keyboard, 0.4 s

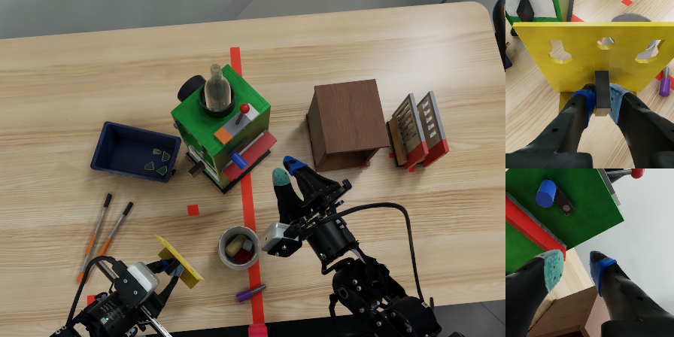R 45 635 178, -52 5 85, 43 -85 31, 22. L -121 716 36, 60 52 61, 72 -1 -70, 10. Camera 813, 0 96 26, 100 0 0

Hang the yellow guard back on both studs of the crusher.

R> r13 w2 k5 q1 j6 L> a8 r24 w39 e1 x10
